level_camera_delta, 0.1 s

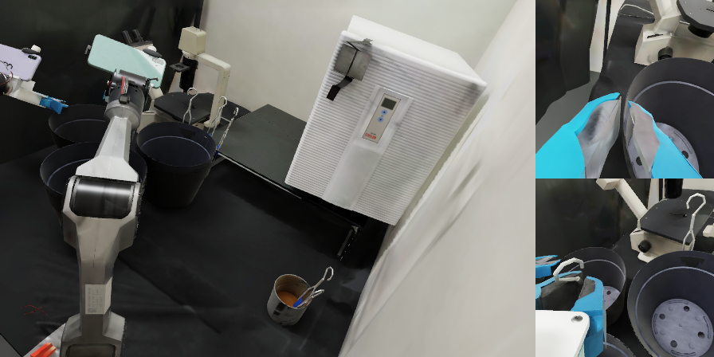R -254 472 879, -22 51 84, 98 14 17, 5. L -463 600 1018, 39 48 78, 92 -19 -34, 1. Camera 775, 16 55 82, 96 -28 0

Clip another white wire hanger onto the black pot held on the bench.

R495500503501499501495 L500500500500500500499
